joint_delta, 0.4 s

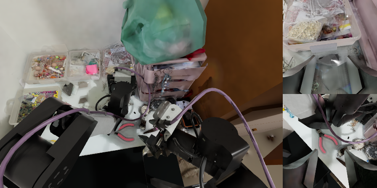R joints 16 35 23 -13 -27 -12, 218 -91 152, 65 67 -37, 72 -70 0, 52. L joints -38 132 63 53 -29 -7, 483 -42 18, 96 -13 -23, -14 -99 -1, 58. Camera 122 -27 564, 46 -14 -88, -16 -98 8

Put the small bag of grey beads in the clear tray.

R500500500500500500501 L505508500510507500501
